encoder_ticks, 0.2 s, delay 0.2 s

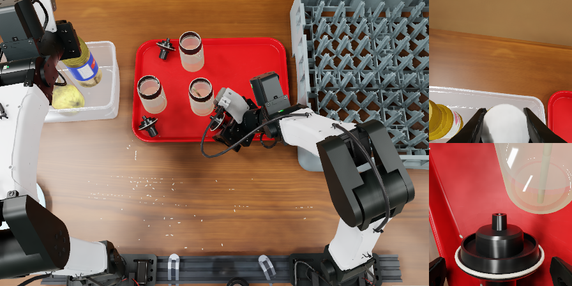R joints 22 111 56 -4 -32 -29, 345 -6 25, 18 66 -73, 88 -43 -17, 79. L joints 12 94 80 -23 0 1, 473 335 254, 79 14 -60, 17 -98 1, 29. Camera 18 5 889, 31 1 -95, -1 -100 -2
2298,3312,2682,2005,1684,1720,79,2182,3112,2956,1785,2044,2058,29

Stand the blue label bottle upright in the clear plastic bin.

2308,3318,2700,2012,1683,1728,78,2187,3133,2801,1958,2046,2061,0
